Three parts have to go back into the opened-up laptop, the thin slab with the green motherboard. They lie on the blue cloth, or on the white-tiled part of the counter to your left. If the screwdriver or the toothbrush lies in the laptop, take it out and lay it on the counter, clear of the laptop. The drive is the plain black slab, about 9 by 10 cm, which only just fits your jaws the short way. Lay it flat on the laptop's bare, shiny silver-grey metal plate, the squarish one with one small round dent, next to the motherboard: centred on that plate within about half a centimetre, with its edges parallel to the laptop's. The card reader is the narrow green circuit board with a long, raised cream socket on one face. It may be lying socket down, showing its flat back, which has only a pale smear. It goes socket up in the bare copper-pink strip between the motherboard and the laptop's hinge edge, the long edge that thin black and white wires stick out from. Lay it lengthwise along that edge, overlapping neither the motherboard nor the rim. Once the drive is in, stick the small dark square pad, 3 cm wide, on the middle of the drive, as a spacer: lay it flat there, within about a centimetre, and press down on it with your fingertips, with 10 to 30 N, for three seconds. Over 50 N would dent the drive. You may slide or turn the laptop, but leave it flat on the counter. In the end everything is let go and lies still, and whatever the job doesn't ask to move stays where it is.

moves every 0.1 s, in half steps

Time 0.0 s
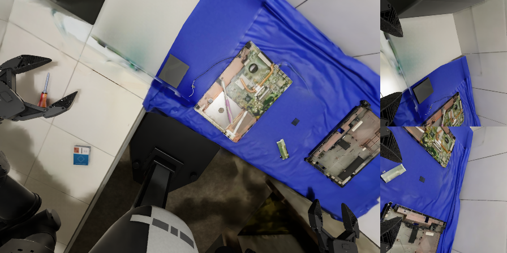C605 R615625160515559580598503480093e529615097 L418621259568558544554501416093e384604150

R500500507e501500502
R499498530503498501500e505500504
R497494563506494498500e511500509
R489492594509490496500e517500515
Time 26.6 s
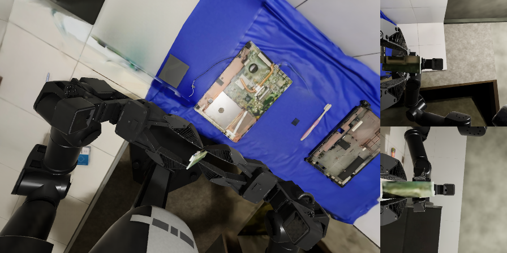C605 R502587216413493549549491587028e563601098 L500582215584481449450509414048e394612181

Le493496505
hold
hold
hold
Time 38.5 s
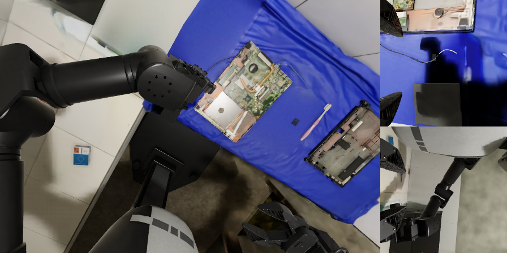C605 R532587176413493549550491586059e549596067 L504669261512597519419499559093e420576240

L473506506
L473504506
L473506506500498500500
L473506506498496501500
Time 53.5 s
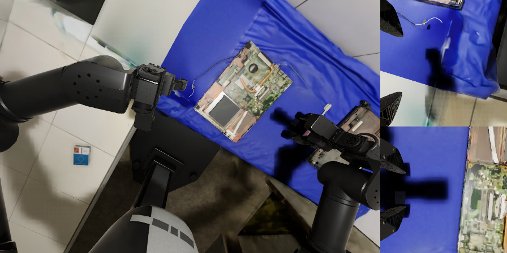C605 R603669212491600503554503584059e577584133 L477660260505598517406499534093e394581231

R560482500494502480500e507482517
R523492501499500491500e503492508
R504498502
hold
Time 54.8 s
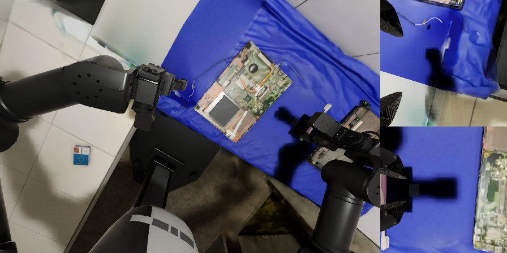C605 R611669211500600500554500584040e577582135 L477660260505598517406499534093e394581231

R498506504
R498508504
R498510501
R498510501
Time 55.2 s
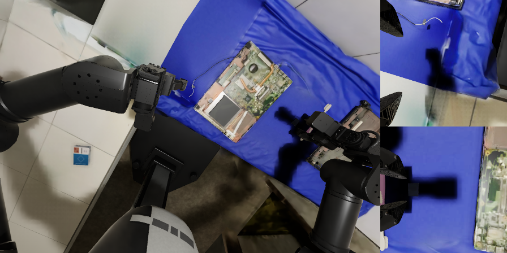C605 R611671211500600500555500584040e577582136 L477660260505598517406499534093e394581231

R497510502
R496510501
R496510501
R496508501
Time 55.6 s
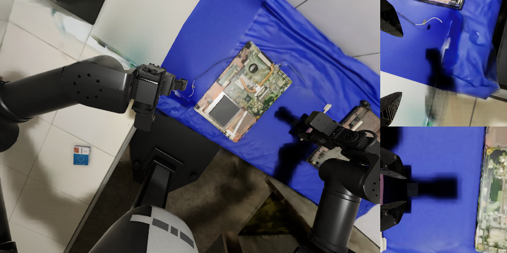C605 R612672211500600500555500584040e576583136 L477660260505598517406499534093e394581231

R497508502
R497508502
R497510502
R495510503
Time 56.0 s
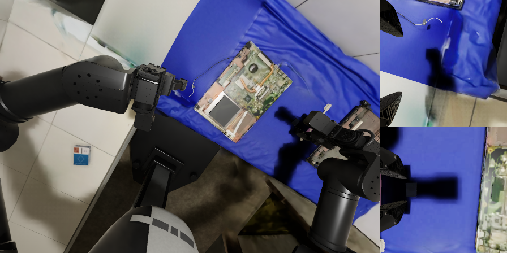C605 R612674211500600500555500584040e576583137 L477660260505598517406499534093e394581231

R497510502
R497510502
R496510501
R495510503
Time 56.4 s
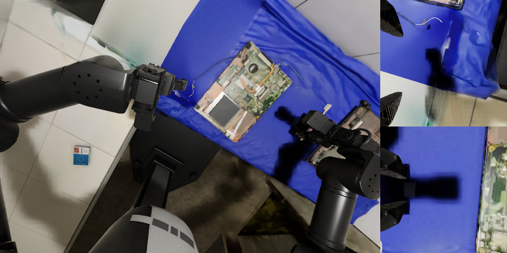C605 R611676211500600500555500584040e575583137 L477660260505598517406499534093e394581231

R496510501
R496510501
R497510502
R497512502
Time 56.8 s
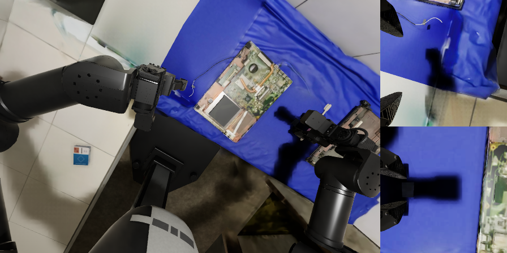C605 R611678211500600500554500584040e575584138 L477660260505598517406499534093e394581231

R497510502
R497504502
R497504502
R497506502
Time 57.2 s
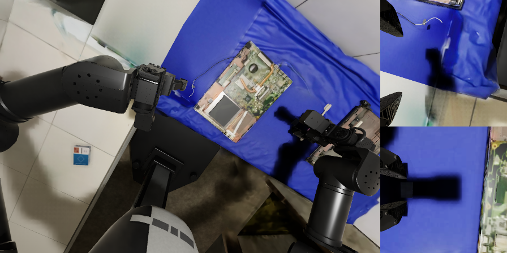C605 R611679211500600500555500584040e574584139 L477660260505598517406499534093e394581231

R497508502
R495508503
R500500500
R500500500
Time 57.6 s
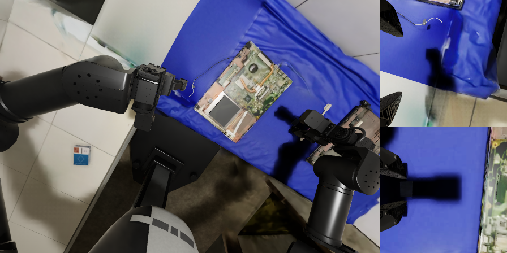C605 R612679211500600500554500584040e574584139 L477660260505598517406499534093e394581231

hold
R500498500
hold
hold
R500500500500500500460
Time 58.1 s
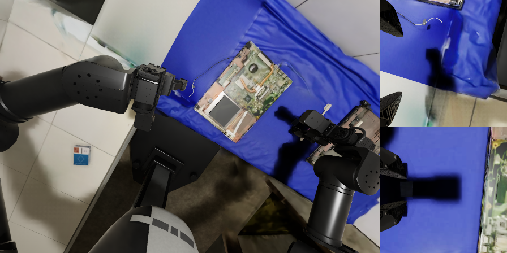C605 R612679212500600500554500584035e574584139 L477660260505598517406499534093e394581231

R500500500500500500460
R499500498500500500470
R499500498500500500473
R499502498500500500473
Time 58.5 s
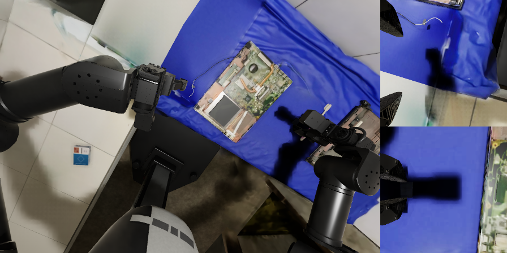C605 R612679212500600500554499584028e574584139 L477660260505598517406499534093e394581231

R499502498500500500473
R499456498
R499410498
R503432508
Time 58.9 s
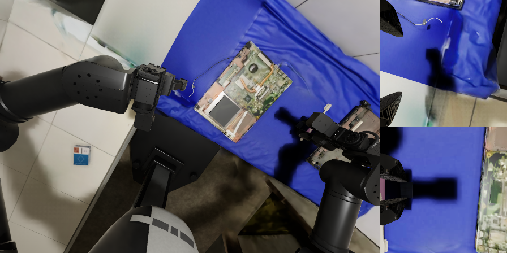C605 R611669211500600500555500584028e577582135 L477660260505598517406499534093e394581231

R502476511
hold
hold
R484498516500490500490e498498508
R438494554503466498490e493496522
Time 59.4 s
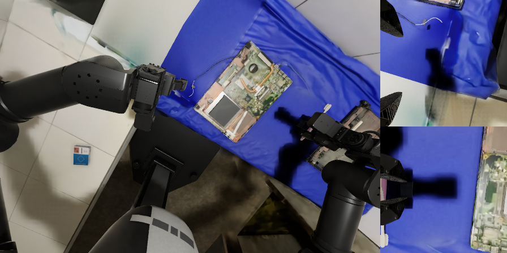C605 R611668212500600500552500585028e578582135 L477660260505598517406499534093e394581231

R374488596507434495490e488492540
R310484612507404495490e483486553
R269488595505388497490e478480561
R255496553501382497490e478474561
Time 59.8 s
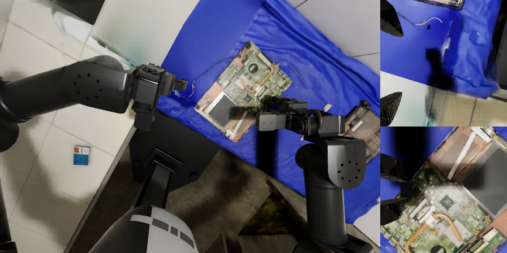C605 R569666232501600505482495598028e574579145 L477660260505598517406499534093e394581231

R268504504496386498490e479472558
R308510464493400497490e482472548
R363512445492422498490e486476536
R424510455493452497490e491484523
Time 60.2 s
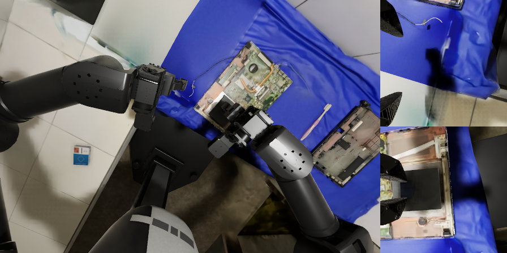C605 R534668227499600501428498570028e571574154 L477660260505598517406499534093e394581231

R473502482496482498490e497494509
R494498499
R501498504
hold
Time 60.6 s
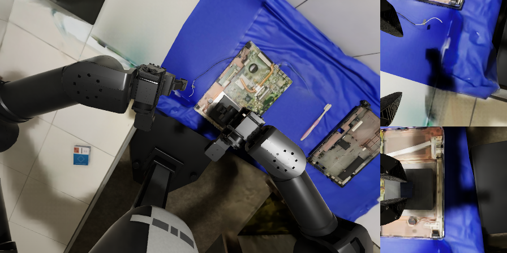C605 R531669224500600499423500564028e570573155 L477660260505598517406499534093e394581231

hold
hold
R499506503e500502500
R506520505e495504503
R508526504e493506505
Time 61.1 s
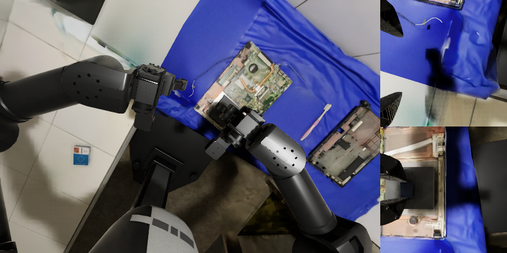C605 R532670225499600500423500564028e569574156 L477660260505598517406499534093e394581231

R506518498e496504501
R501506497
hold
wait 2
R499502498500500500514
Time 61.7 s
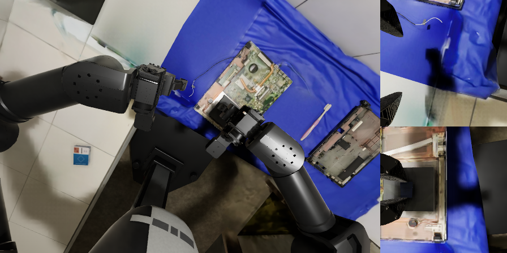C605 R532672225500600499423500564028e569574156 L477660260505598517406499534093e394581231

R499502498500500500510
R500502500500500500508
hold
hold
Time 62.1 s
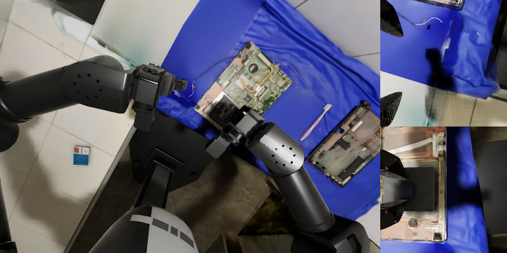C605 R532672225500600500423500564036e569574156 L477660260505598517406499534093e394581231

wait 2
R499492498
R499486498
R501488502
R505492504
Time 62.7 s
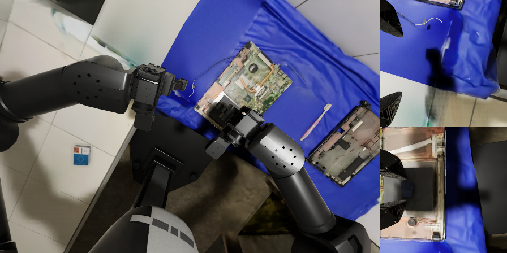C605 R532671225500600499423500564036e569574156 L477660260505598517406499534093e394581231

R504496502
R503496501
R503496501
R503496501
R504496502
R504496502
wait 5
R500500500500500500463
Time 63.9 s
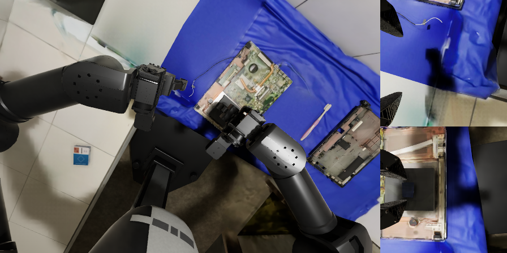C605 R532670225500600499423500564032e569574156 L477660260505598517406499534093e394581231

R500500500500500500463
R500500500500500500473
R500500500500500500493
hold
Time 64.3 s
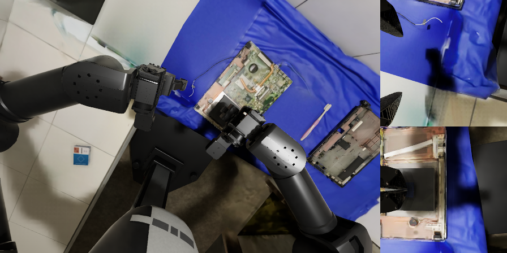C605 R532670225500600499423500564000e569574156 L477660260505598517406499534093e394581231

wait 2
R500504500
R500508500
R498510501
R498512497
R495512493
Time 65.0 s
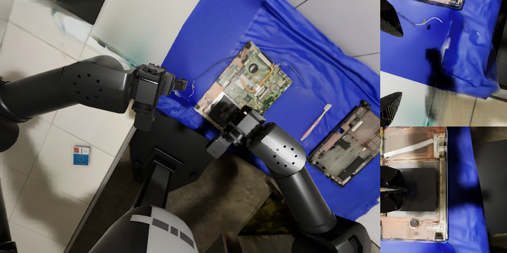C605 R533671225500600500423500564000e569574156 L477660260505598517406499534093e394581231

R499512491
R499512491
R500514490
R501516487
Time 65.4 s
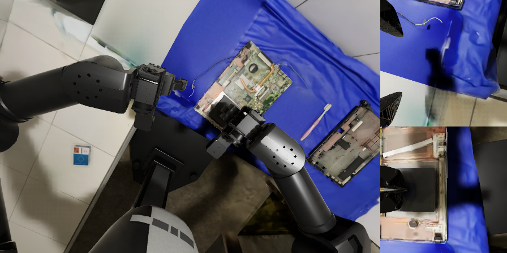C605 R533672225499600500423499564000e569574156 L477660260505598517406499534093e394581231

R499516488
R499514488
R499514488
R499514488
R499514488
R499514488
R499514488
R499514488
R499514488
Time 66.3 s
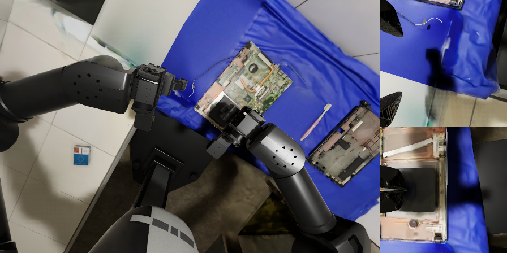C605 R533672225499600501423499564000e569574156 L477660260505598517406499534093e394581231

R499514488
R499514488
R499514488
R499514488
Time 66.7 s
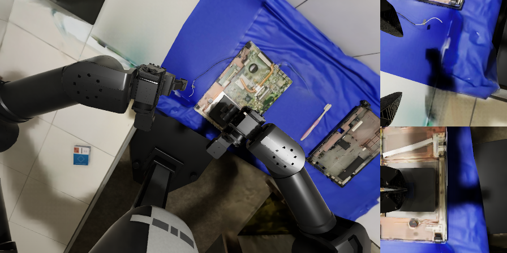C605 R533672225499600501423499564000e569574156 L477660260505598517406499534093e394581231

R499514488
R499514488
R499514488
R499514488
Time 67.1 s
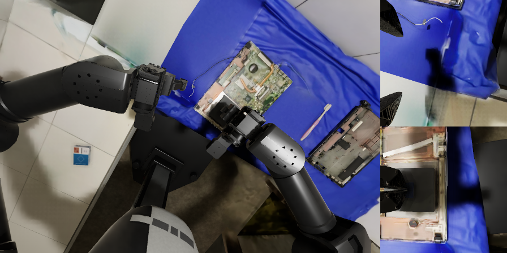C605 R533672225499600501423499564000e569574156 L477660260505598517406499534093e394581231

R499514488
R499514488
R499514488
R499514488
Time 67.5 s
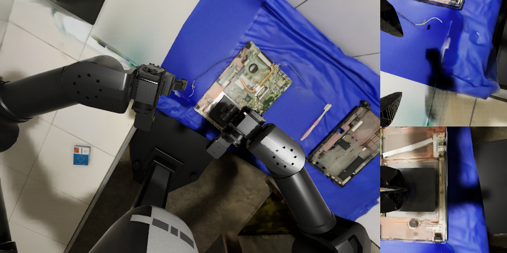C605 R533672225499600501423499564000e569574156 L477660260505598517406499534093e394581231

R499514488
R499514488
R499514488
R499514488
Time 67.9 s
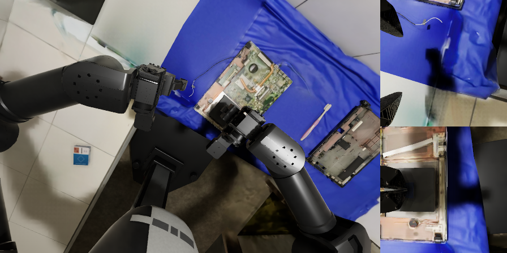C605 R533672225499600501423499564000e569574156 L477660260505598517406499534093e394581231

R499514488
R499514488
R499514488
R499514488
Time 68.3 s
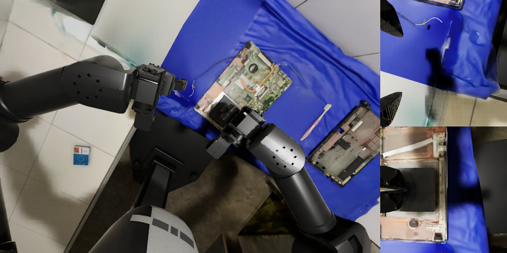C605 R533672225499600501423499564000e569574156 L477660260505598517406499534093e394581231

R499514488
R499514488
R499514488
R499514488
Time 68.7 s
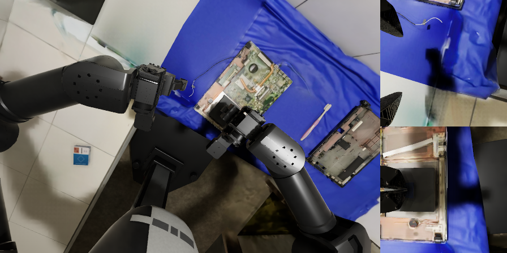C605 R533672225499600501423499564000e569574156 L477660260505598517406499534093e394581231

R499514488
R499514488
R499514488
R501514487
R498480494499500498540
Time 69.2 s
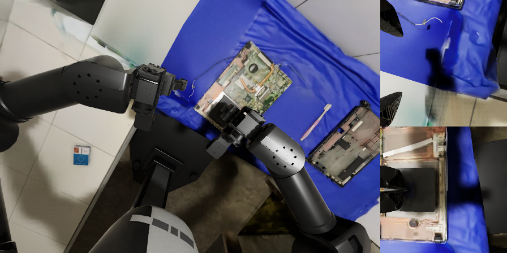C605 R533671225500600500423500564003e570574156 L477660260505598517406499534093e394581231

R496446501499500498540
R493420507501498502540
R497414509503498501524
R501418504501500502512
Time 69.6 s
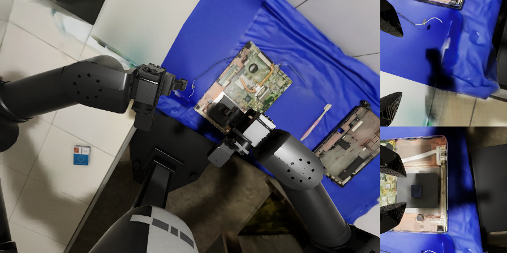C605 R532657225500600499423500564047e573569155 L477660260505598517406499534093e394581231

R498418504501500502505
R501452504
R498484504
hold
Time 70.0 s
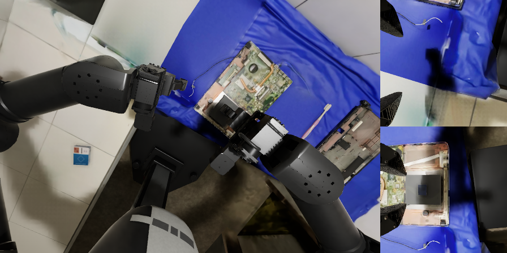C605 R532649225500600500423500564049e575566154 L477660260505598517406499534093e394581231

hold
hold
hold
hold
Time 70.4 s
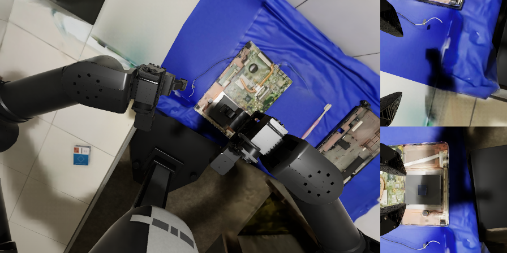C605 R532649225500600500423500564049e575566154 L477660260505598517406499534093e394581231

hold
hold
hold
hold
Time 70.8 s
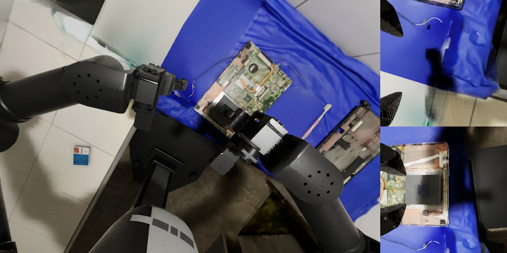C605 R532649225500600500423500564049e575566154 L477660260505598517406499534093e394581231

hold
hold
hold
hold
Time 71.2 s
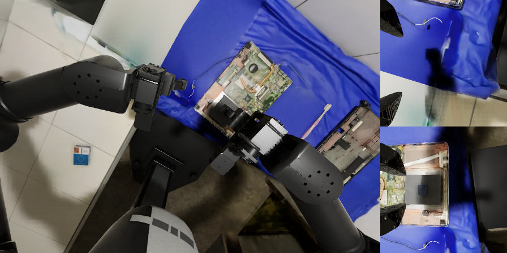C605 R532649225500600500423500564049e575566154 L477660260505598517406499534093e394581231

done
